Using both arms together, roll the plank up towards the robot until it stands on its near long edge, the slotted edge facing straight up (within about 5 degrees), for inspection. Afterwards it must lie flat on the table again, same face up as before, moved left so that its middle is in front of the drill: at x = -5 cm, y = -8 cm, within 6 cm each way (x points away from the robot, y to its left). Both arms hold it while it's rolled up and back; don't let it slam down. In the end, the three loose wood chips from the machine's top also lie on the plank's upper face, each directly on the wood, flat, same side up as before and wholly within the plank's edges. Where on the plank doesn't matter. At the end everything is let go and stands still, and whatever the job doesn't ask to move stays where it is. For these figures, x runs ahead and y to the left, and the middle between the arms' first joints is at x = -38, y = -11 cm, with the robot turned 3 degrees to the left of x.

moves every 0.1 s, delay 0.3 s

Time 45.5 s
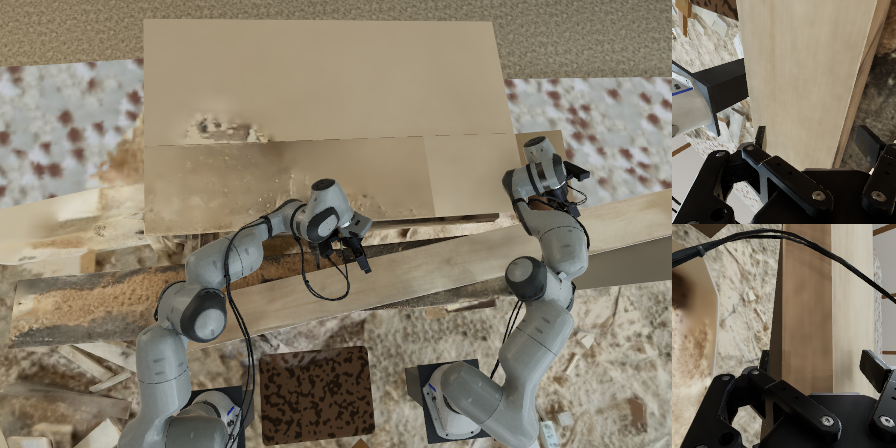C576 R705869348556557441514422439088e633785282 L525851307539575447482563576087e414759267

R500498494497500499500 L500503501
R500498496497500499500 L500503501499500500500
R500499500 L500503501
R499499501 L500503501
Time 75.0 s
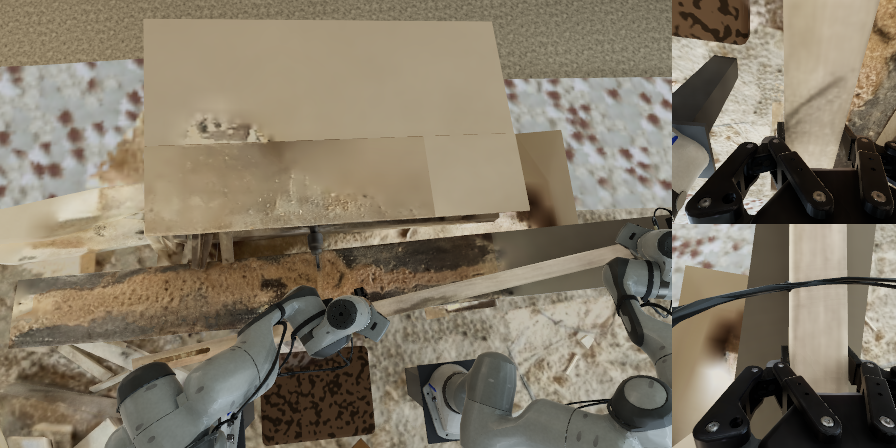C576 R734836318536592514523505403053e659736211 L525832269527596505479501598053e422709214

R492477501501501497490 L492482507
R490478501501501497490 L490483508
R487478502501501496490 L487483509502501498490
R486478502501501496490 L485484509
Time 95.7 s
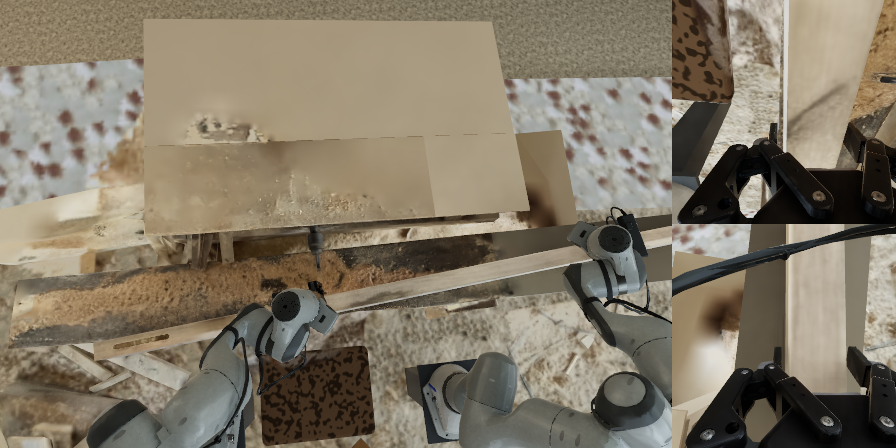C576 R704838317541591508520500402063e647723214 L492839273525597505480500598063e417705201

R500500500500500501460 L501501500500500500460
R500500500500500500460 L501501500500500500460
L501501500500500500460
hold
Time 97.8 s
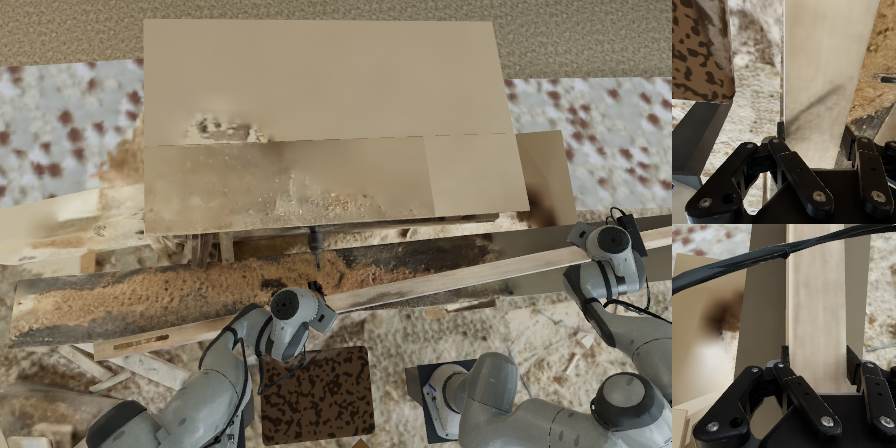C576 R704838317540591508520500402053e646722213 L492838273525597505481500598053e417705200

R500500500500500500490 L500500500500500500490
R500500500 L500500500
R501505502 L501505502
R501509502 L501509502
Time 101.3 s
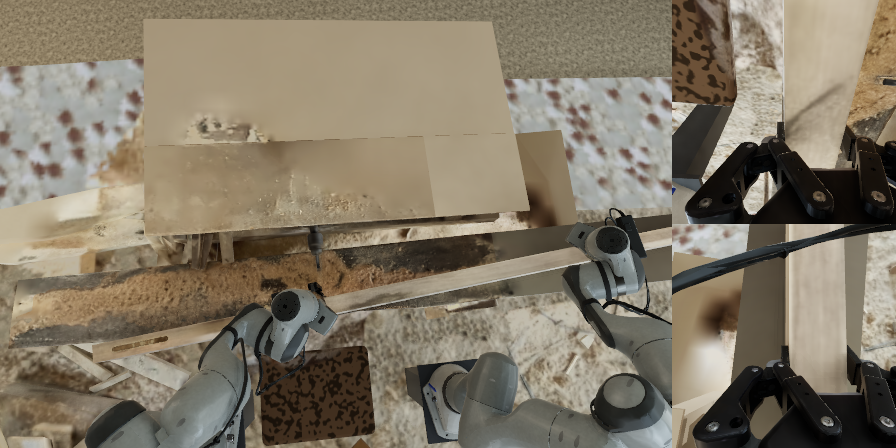C576 R703838316540591508520499402053e646722213 L492839273524597505481500598053e416705201

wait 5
R501497501 L501497501
R501494502 L501494502
R502492502 L502492503
R502490503 L503490504501500499490
R503489504501500499490 L504488505
R503487504 L504487505
R504485505 L505485506
R504484506501500497490 L505484507502500499490
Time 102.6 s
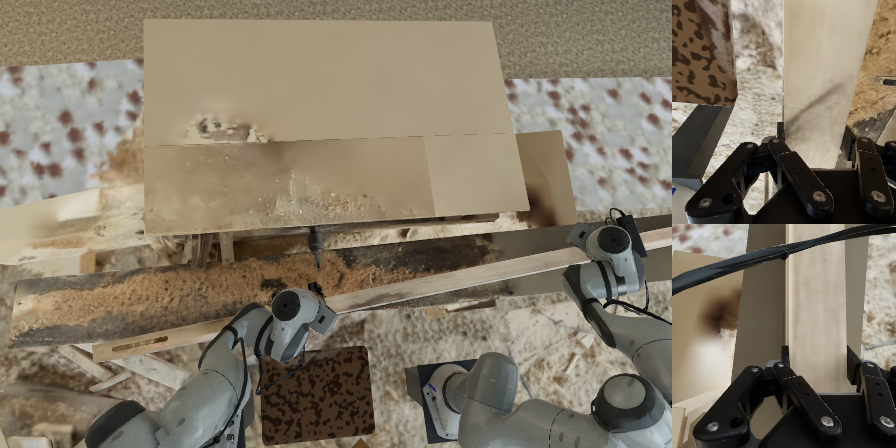C576 R703838316539592508520500402053e646722213 L492839273524597505481500598053e416705201

R505483507501500497490 L506482508503500498490
R505481508502499497490 L507481509503500498490
R505480507501500497490 L507481508503500498490
R505480506501500497490 L506481507503500499490
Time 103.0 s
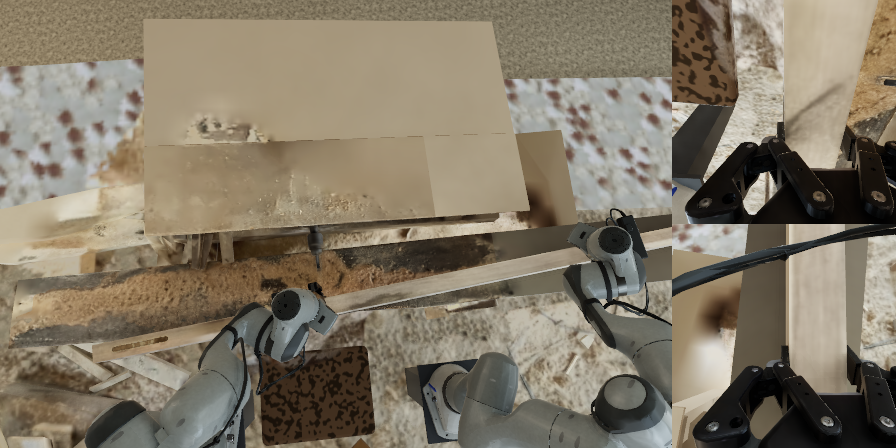C576 R703838316539592508520500402053e646722212 L491838273524597504481500598053e416705200

R504480505500500497490 L506480506
R504479505 L505479506
R504478505 L505478507
R504477504 L505478507
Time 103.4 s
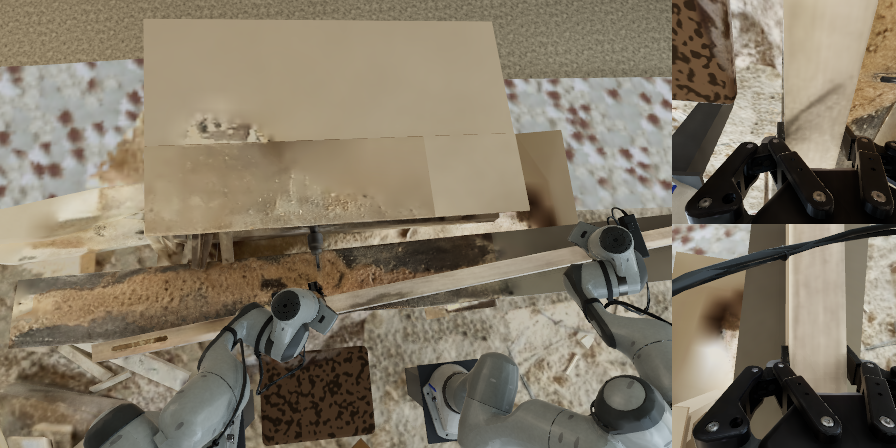C576 R704836316540591508520500402053e646722212 L492837273524597505481499598053e416705199

R504477504 L506477507
R504477505 L505477507
R504478505 L505478507
R504479506 L505478507
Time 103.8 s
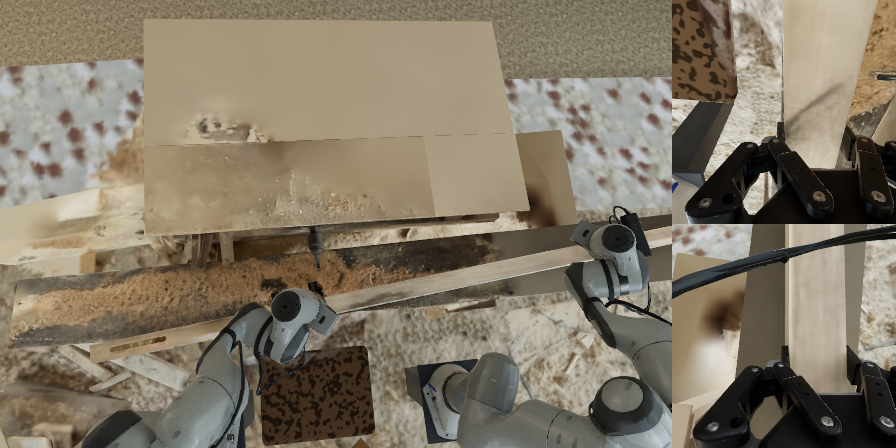C576 R704833316540591508520500402053e644721212 L492834273524597505481499598053e415704196

R504480505 L506479507
R505480505 L506480507
R504482505 L506482507
R504484505 L505484507
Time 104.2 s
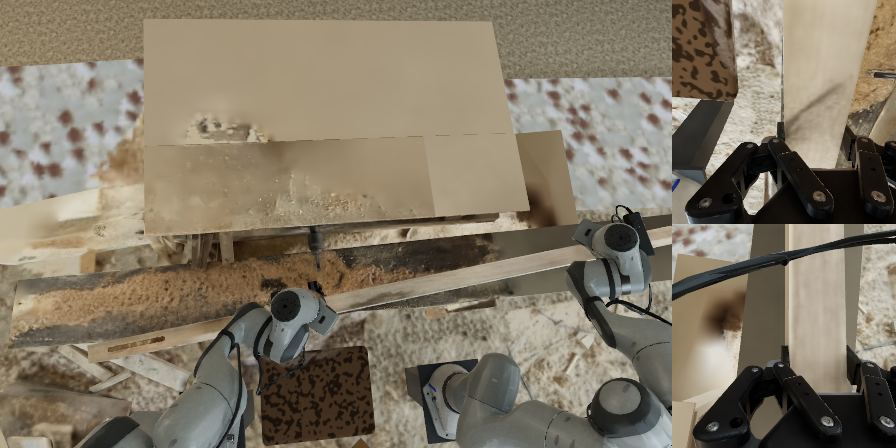C576 R703831316540591508520500402053e643720211 L492831273523597505481499598053e415704194

R504485506 L505485507
R504486506 L505484507
R504485506 L505484507502499498490
R504485506 L505484507
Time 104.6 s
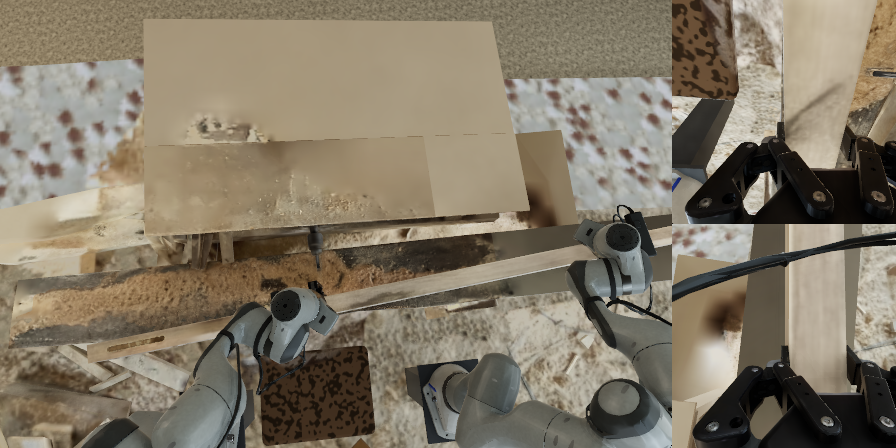C576 R704830316540591508520500402053e642719211 L492831273524597505482499598053e415704194

R504485506 L505484507
R504485506 L505484507502500498490
R504485506 L505484507502500498490
R504485506 L506484507502500498490
R504485506 L506484507
R504485506 L506484506
R504485506 L506484506
R503485506 L505484507
R502485506 L503484507
R499485506 L501484508
R498485506 L499484508502500498490
R496485506 L497484509502500498490
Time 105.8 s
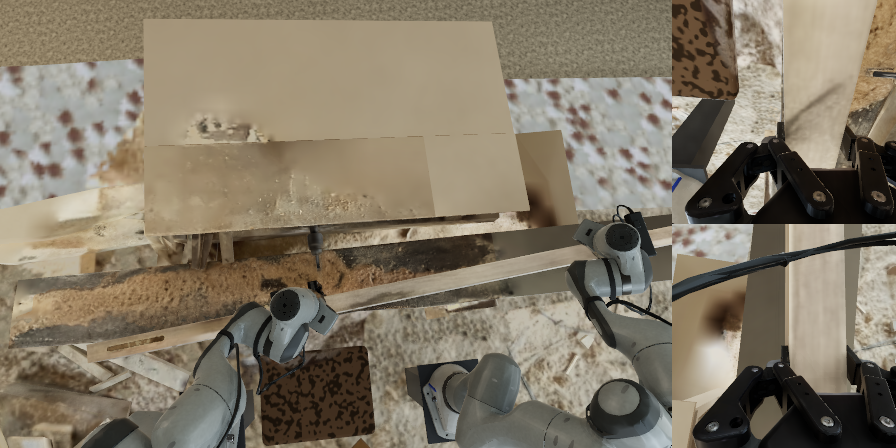C576 R703830316540591508520500402053e642719211 L491831273524597505482499598053e415704194

R495486506 L496484509502500498490
R493486506 L493484510503500498490
R491486506 L492484511503500498490
R490485505501500498490 L490484511502500498490
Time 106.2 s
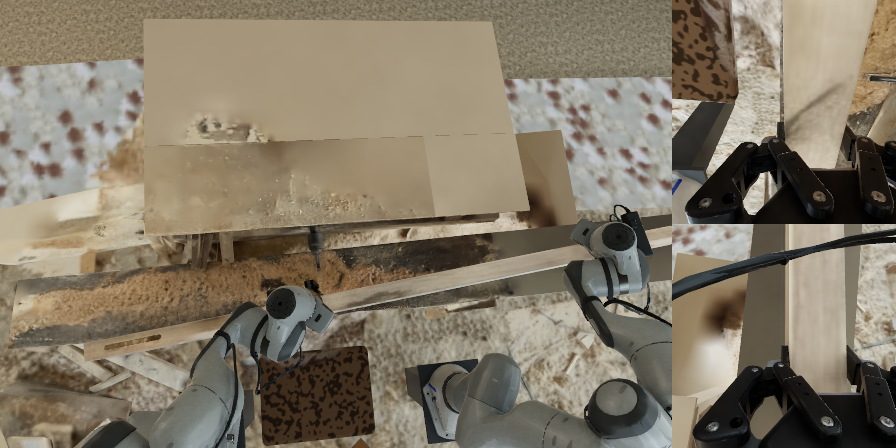C576 R700830316540591507519499402053e641718211 L488831274524597505482500598053e414704193

R489486505 L489484512
R487486505 L487484512
R486487505502501497490 L486484511503500498490
R484487504501501497490 L484484511503500498490
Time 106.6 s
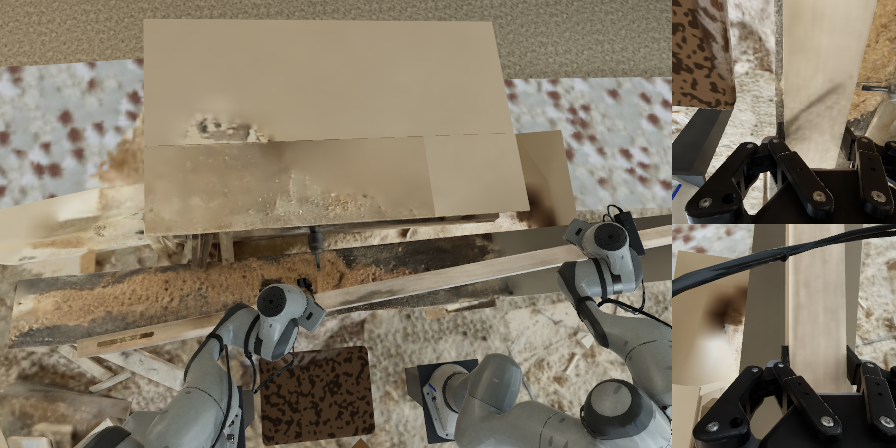C576 R695830316540592507519500402053e637716211 L482831275524597505483500599053e413704191

R483487504 L483484511502500498490
R500500500500500500490 L500500500500500500490
R500500500500500500490 L500500500
R510499504 L511498499
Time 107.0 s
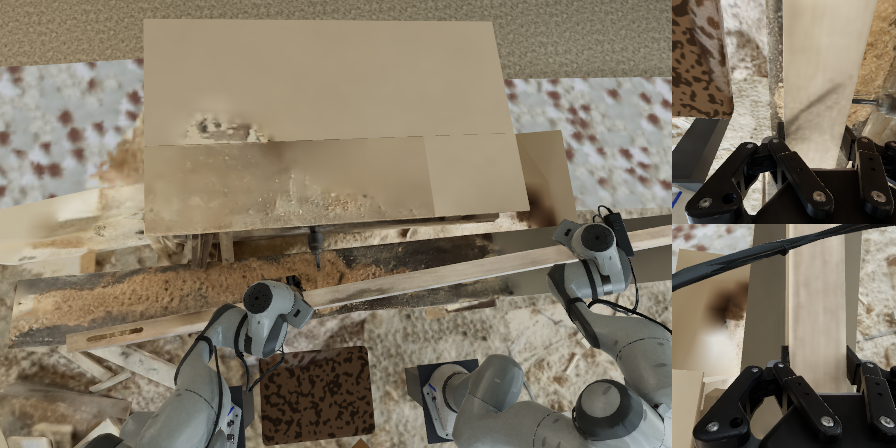C576 R687832315539592507518500402053e634714212 L474831277524597504484499599053e412704190

R511493508 L511486505
R516483515502500497490 L516474512504500497490
R520478520503499496490 L520472513504500497490
R525478520503499496490 L525471512504500497490
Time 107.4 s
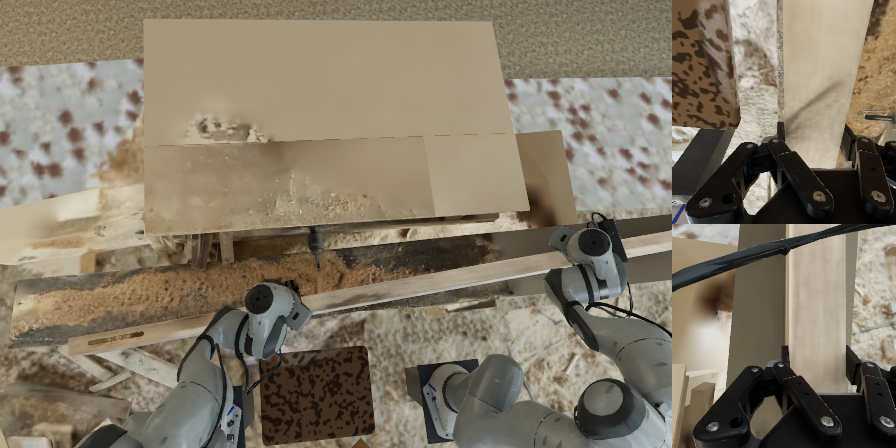C576 R687837310536593505517498402053e635714211 L474838272521598501484503599053e413704192

R528478520503499497490 L529471511504500497490
R527479519503499497490 L529471511504499497490
R530479519502499496490 L531472510504499497490
R535479521501499497490 L534473509504499496490
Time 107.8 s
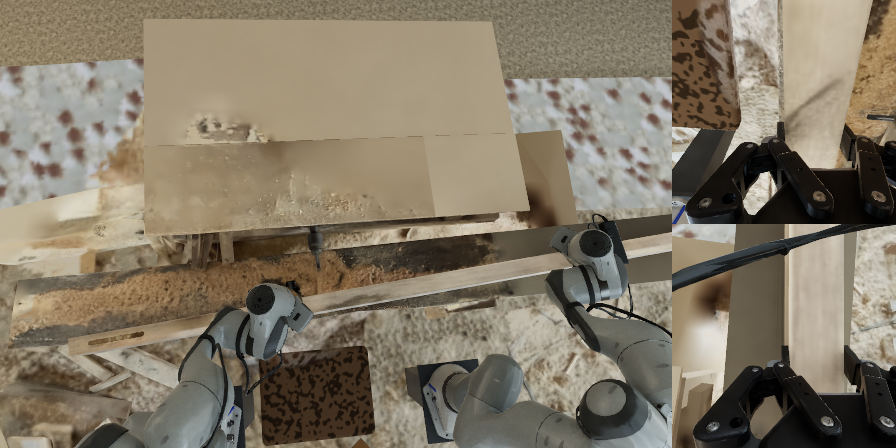C576 R688837311536593505517498402053e636715211 L475838273521598501484502599053e413704193

R538480520502499497490 L532474508503499497490
R543479521 L535476507503500497490
R539480519502500497490 L537477505503500497490
R535482517502500497490e512508504 L536475504503500497490
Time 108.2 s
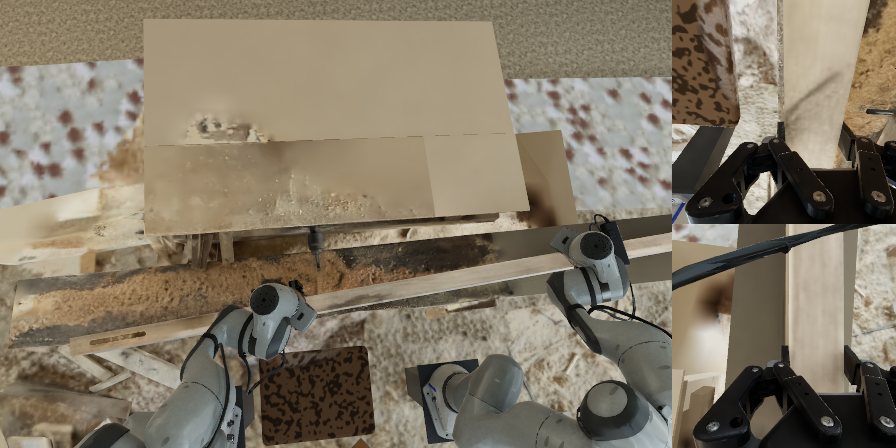C576 R689837311537593506518499402053e637716211 L477837273521598502484502599053e413704193

R531483515502499497490 L532477504503500497490
R525482513501499497490e504503503 L526473505503500497490e499499490
R522483512502500497490 L523474506503500497490
R505489507 L505483507e498499491
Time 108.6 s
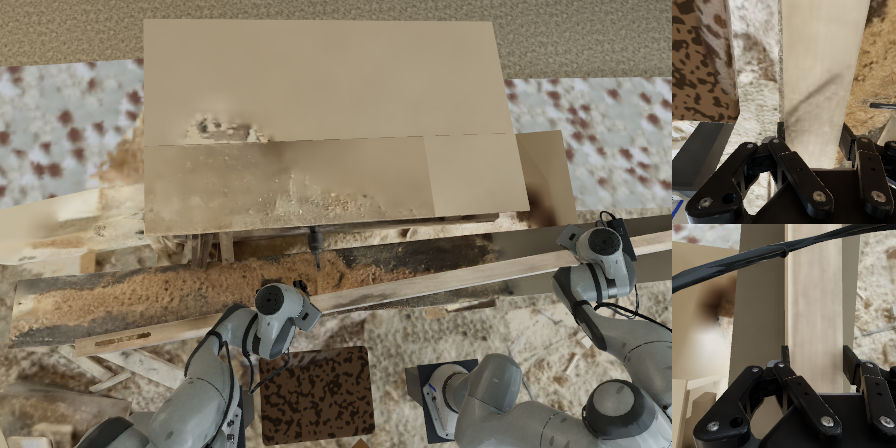C576 R693836313537593506518499402053e640718211 L481837273521598502484501599053e414704195

R500489506e494496502 L500478511503500499490e496499487
R500485507e492494502 L500475512503500499490e495498483
R500485506 L500475512503500499490
R503489504 L503482508
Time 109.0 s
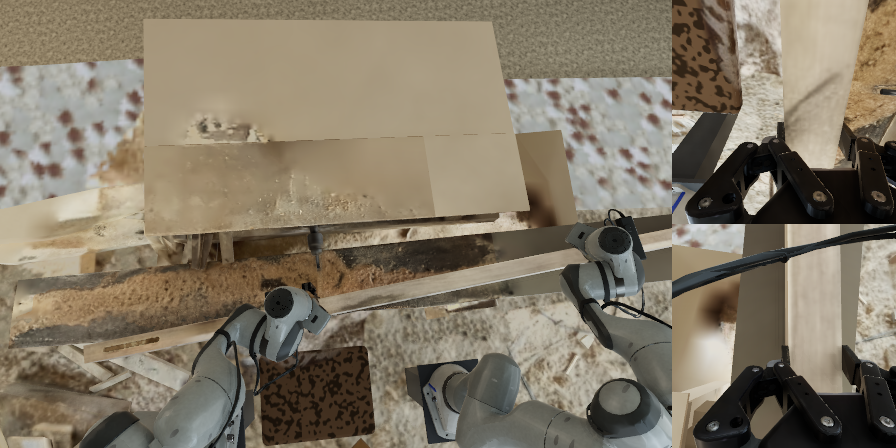C576 R699835314537593507518500402052e643719211 L486837272523597502484502599053e415704197

R504491503e496497501 L504486505e498499493
R505485505e494496501 L505475510503500498490e496499485
R505485505 L505474510504500498490e495498483
R505485505 L505474510504500498490
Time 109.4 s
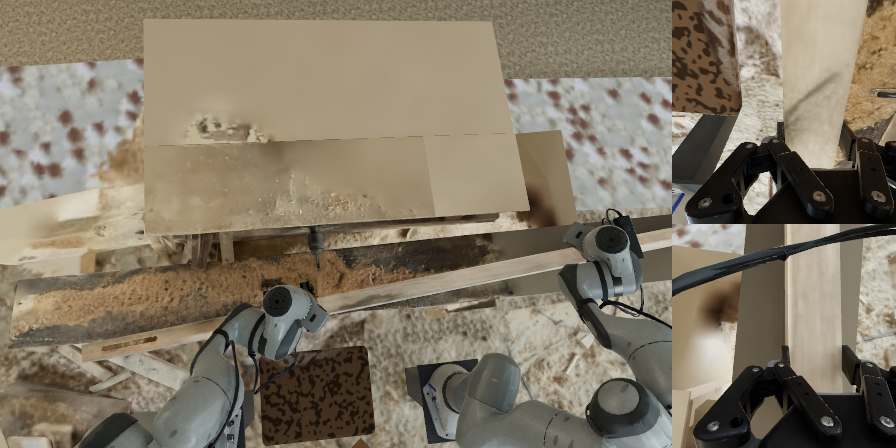C576 R698835314537593507518500402052e642719211 L485837272522598502484502599053e415704196

R505489504 L505482507
R506487505e495496502 L506477510503500498490e496499486
R506485505 L506472510504500498490e495498483
R506485505 L506472510504500498490e495498483
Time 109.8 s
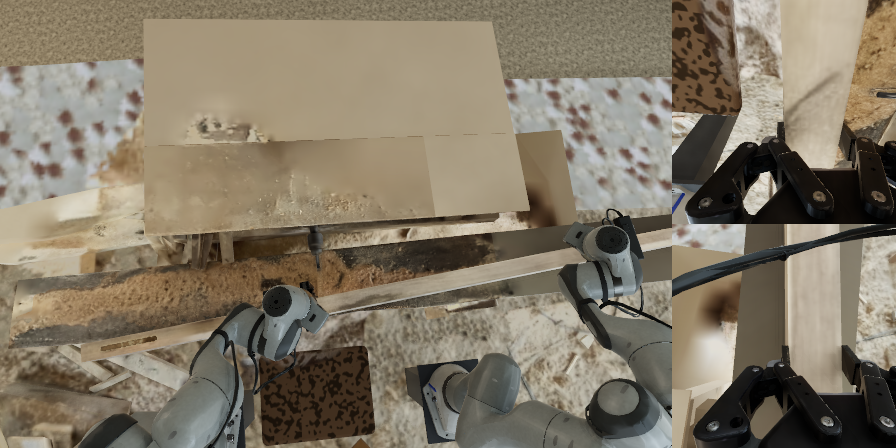C576 R697835314537593507518500402052e642719211 L485838272522598501484502599053e415704196

R506486505 L506473510504500498490
R505489505e496497502 L505480508e498499489
R507486506 L506471512504500498490e496498482
R507486506e495496502 L506470511504500498490e496498481
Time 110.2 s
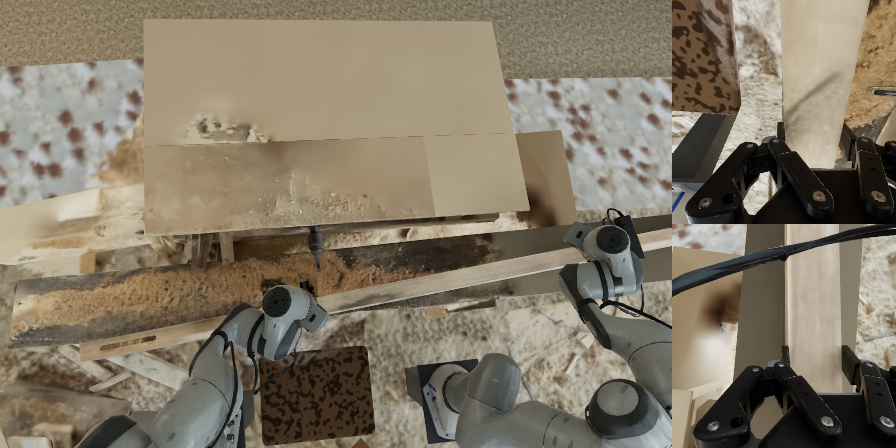C576 R697835314537593507518500402052e642719211 L485838272522598501484502599053e414704196

R507486506 L506471511504500498490
R507487506 L506470511504500498490e495498481
R507487506 L505471510503500498490
R505491504 L504481507
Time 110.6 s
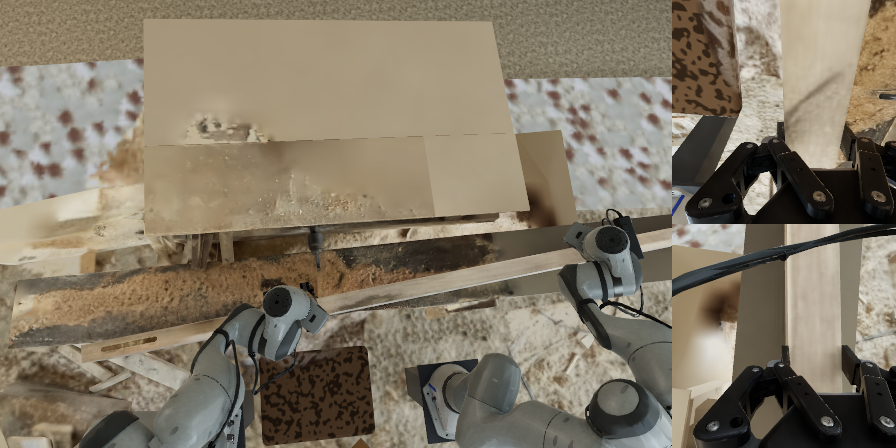C576 R697835314537593507518500402052e642719211 L485838272522597502484502599053e415704197

R504492504 L504483507e497499490
R506487506 L505469511503500498490e495498480
R506487506e496497502 L505469511503500498490e495498480
R506487506501500498525 L505469511503500498523e495498480
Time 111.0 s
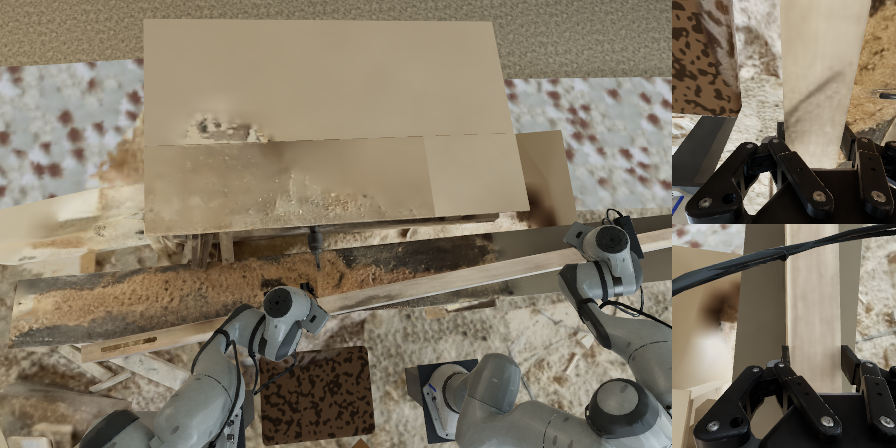C576 R697835314537593507518500402052e642719211 L485839272522597502484502599053e415704197

R506488505501500498525 L505470511503500498523
R505492504500500498525 L504479508502500499523e496499487
R499500500499500500517 L504473508503500498518e495498482
R495506496499500501509 L500477503501500499510
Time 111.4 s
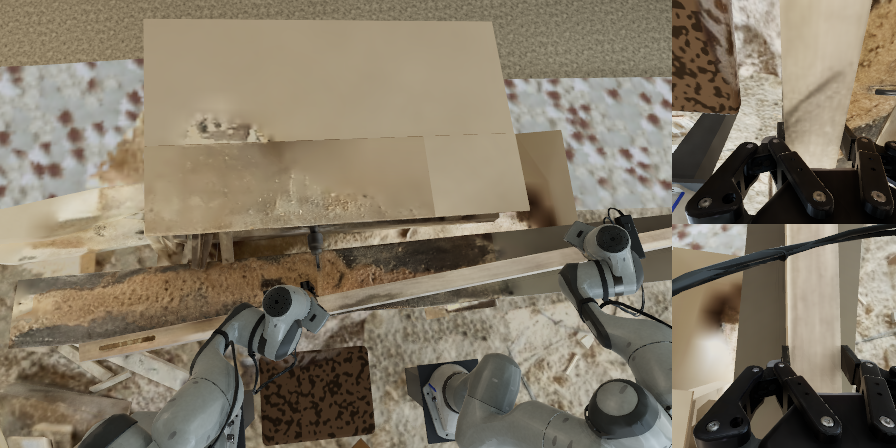C576 R698833315538592507518500402056e641718211 L485837273522597502484501599056e414704195

R500502499 L496504497
L499505503
L500498502
L499498500
